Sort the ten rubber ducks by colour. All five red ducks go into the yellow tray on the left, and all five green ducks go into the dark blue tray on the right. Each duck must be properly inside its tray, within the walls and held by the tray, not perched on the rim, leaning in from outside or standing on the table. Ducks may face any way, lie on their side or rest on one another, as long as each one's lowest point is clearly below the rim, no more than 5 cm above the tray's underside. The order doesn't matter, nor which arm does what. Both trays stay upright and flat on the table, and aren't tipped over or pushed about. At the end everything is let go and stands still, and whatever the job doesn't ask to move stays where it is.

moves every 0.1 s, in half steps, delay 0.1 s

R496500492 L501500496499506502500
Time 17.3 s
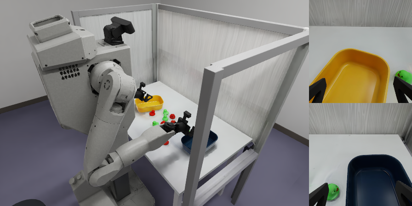C535 R560706480577534554558498419089e427698392 L487710581575536555560499420089e362698482

R491502481 L500500493498510503500
R483498458 L503502485497524508500
R475498440 L505502479495534511500
R466498421 L506502475495550516500
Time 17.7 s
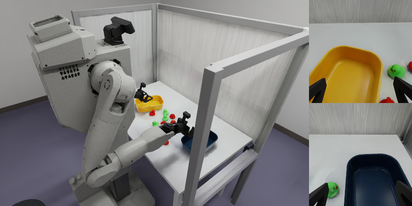C535 R558705476577533554558498419089e424696389 L488711577579541545551497414089e359698486

R458500415 L507502470496560522500
R457500410 L512504457498580530500e431470714
R456500411 L513508445499598539500e443450770
R456498411 L514512429503618547500e463422828
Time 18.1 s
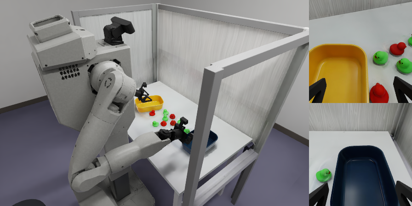C535 R552703461577533554558498419089e415688379 L489711572584550520524499403089e351697506

R456496411 L511518417508640557500e496392875
R457498412 L507522409518658564493e537366909
R457500417e433440486 L500526404529678573493e587348923
R465500433e440454504 L490530404543694578492e635338918
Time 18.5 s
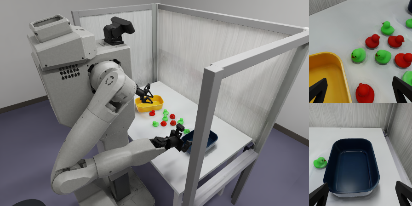C535 R544702445577533555559498419089e404676370 L496712562582557492491500400084e350694529

R473500446 L477538405558710584500e681338895
R482500470 L465542418566708582494e698348855
R492500484e482496519 L452548433573706580500e706358812
R496500492e486504527 L446554431589722582500e742366783
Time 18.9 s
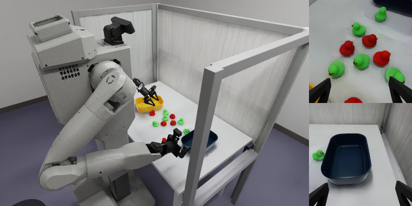C535 R540702436576534555559498419089e397670370 L502710550572562469457504410076e357688552

R500500493 L443560432607740577500e769372756
R502500494 L443566429623756572500e794378732
R502500494 L441570428639768564491e804380707
R501500496 L440574429652780556491e815384686
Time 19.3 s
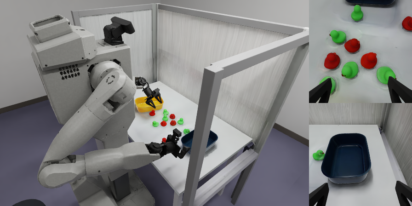C535 R540701436577534554558499419089e395671373 L506710541558569456433510427073e366683567

Re494506518 L440576432660784544491e815386666
Re493506520 L441578435669788536500e813388647
L439588441671786527500e803394630
L440600447672784521500e792400612
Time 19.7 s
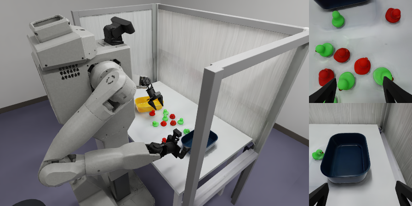C535 R540701435577534554558499419089e394671375 L507710533545574451416517449061e376678577

L440620457670774517500e776410593
L440640467667764512500e757424575
L441642479658748510500e738432561
L444640492648730511500e717440548
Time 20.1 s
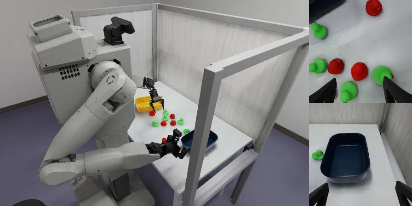C535 R540701435577534554558499418089e394671375 L507713527531582452405524481061e387673585

L449628503636708510500e696452536
L456612510625686509500e673462524
L464594519609658507500e647470515
L476572527590626506500e617476508
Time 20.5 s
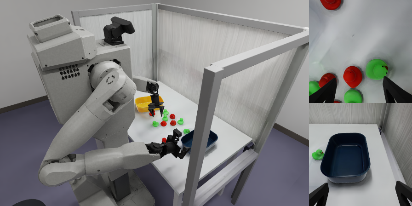C535 R540701435577534554558499419089e394671375 L502723523510594468408521534061e400669589

L492542529564588504500e584482504
L509512521534544500500e548488502
L513494512510510497500
L503496512
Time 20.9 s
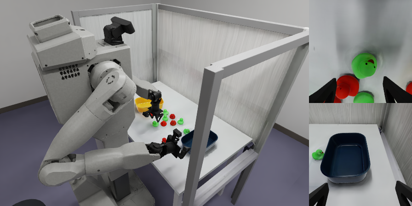C535 R540701435577534554558498419089e394671375 L500731524500600499435501576061e413667590

L496502509
L497502508
L497502508
L496502505
L496502505
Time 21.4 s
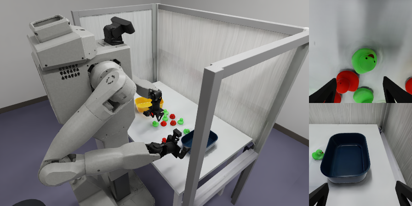C535 R540701435577534554558498419089e394671375 L500730526501600499435501576061e413666590

hold
hold
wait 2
L498514503
L493526507
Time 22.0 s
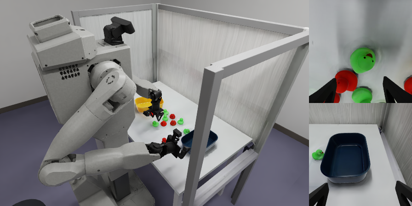C535 R540701435577534554558498419089e394671375 L500730526501600500434501575061e412666590

L493550507
L490568503
L492566497
L496552492
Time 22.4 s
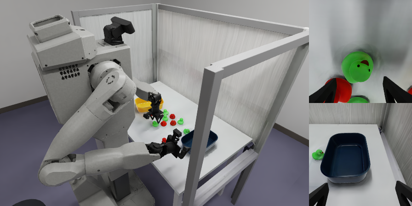C535 R540701435577534554558498419089e394671375 L499739529501600501434500575061e411668589

L500530490
L501518491
L502510494
L500506493
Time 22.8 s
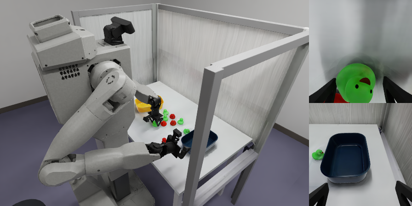C535 R540701435577534554558498419089e394671375 L499745529501600501434500575061e411670588

L500502490499502502491
L500502490499502502491
L500502493497502500495
L500502493
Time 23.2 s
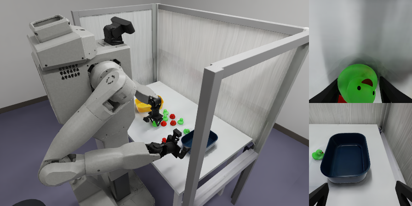C535 R540701435577534554558498419089e394671375 L500745528501600500434500575052e411670587

hold
hold
L498500499500500500460
L501500498500500500460
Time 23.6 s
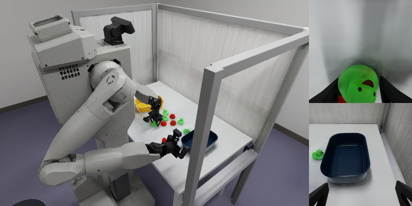C535 R540701435577534554558498419089e394671375 L500746528501600500434500576047e411670587

L501500498500500500467
L500500497500500500467
L500500500500500500467
L500484500
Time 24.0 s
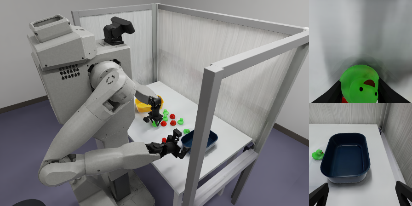C535 R540701435577534554558498419089e394671375 L500746528501600500435500576043e411670587

L500466500
L510426497
L521394498
L564386487505498494490
L592400472505498494490
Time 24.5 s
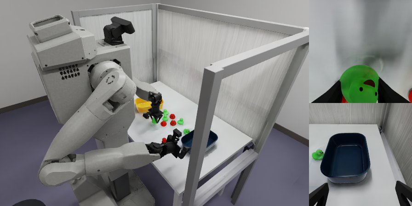C535 R540701435577534554558498419089e394671375 L500733526499600500435499576043e415668588

L617434441502498494490e628482474
L629460428500498493490e640482460
L638478435505498494490
L643484435503498492490e636486435
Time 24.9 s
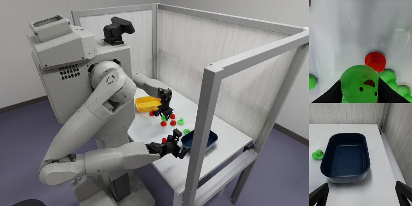C535 R540701435577534554558498419089e394671375 L519722517501600502433499575043e434665584

L645490429505496494490e635480425
L652488427505496494490e638474415
L656488420505496494490e636472404
L663488418505496494490e634468390
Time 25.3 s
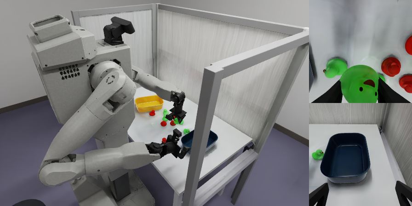C535 R540701435577534554558498419089e394671375 L541722507504600505431499573043e455663572

L668488414505496494490e633464374
L673488410505496494490e632460358
L668504414505496494490e622462349
L663518415505496494490e611466336
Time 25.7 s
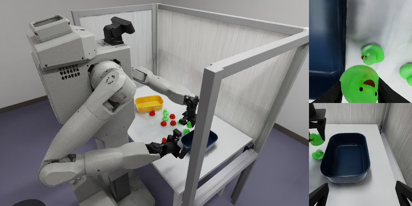C535 R540701435577534554558498419089e394671375 L562722497506600507429499571043e471659557

L635536430504498495490e587476348
L611550442e567486359
L576544459e545492394
L545534476e525498432
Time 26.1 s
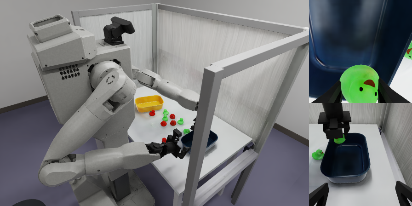C535 R540701435577534554558498419089e394671375 L580728489508599508429500570043e482657539

L514514488
L500504500
L500502510
L501502508
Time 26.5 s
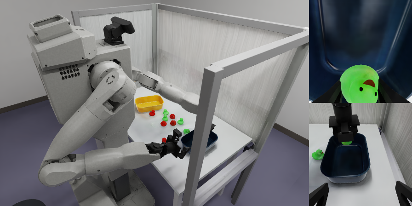C535 R540701435577534554558498419089e394671375 L584730485508599508429500570043e485656531

L501500508
L501500508
L501500506
L501500506
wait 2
